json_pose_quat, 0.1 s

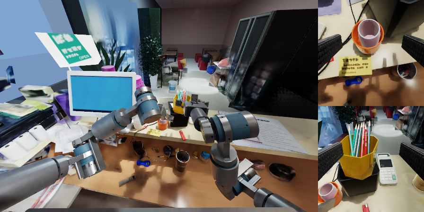R 562 -168 531, 94 -16 -32, -17 -99 -1, 89. L 565 -19 388, 56 -20 -80, -34 -94 -1, 92. Base. Camera 47 0 839, 83 0 -56, 0 -100 -1
{"right": {"position": [0.562, -0.168, 0.531], "rotation": [0.045, 0.808, -0.070, 0.583], "gripper": 0.089}, "left": {"position": [0.565, -0.019, 0.388], "rotation": [0.050, 0.934, -0.168, 0.311], "gripper": 0.092}, "base": [0.000, 0.000, 0.000]}

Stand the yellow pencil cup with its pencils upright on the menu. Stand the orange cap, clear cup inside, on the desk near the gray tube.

{"right": {"position": [0.568, -0.171, 0.529], "rotation": [0.048, 0.819, -0.093, 0.564], "gripper": 0.059}, "left": {"position": [0.570, -0.016, 0.382], "rotation": [0.054, 0.931, -0.222, 0.285]}}
